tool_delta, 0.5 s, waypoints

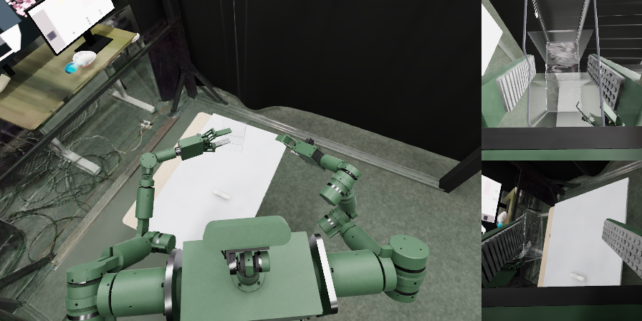R 158 876 634, -42 57 71, 70 70 -15, 85. L -70 932 719, 89 12 44, 13 -99 1, 61. Camera 1265, -1 84 54, 100 2 0

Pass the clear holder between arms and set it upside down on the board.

R511422524522517524500 L511566558466504473486
